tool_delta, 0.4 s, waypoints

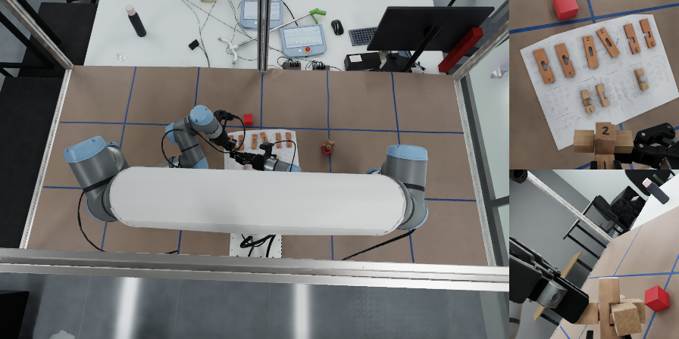R -107 1364 510, -89 24 38, 41 77 48, 29. L -128 1321 529, 26 96 -4, 91 -26 -31, 18. Camera 1635, -1 95 30, 100 1 0

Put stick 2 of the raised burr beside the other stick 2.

R500501499500500501471 L500500500500500500482
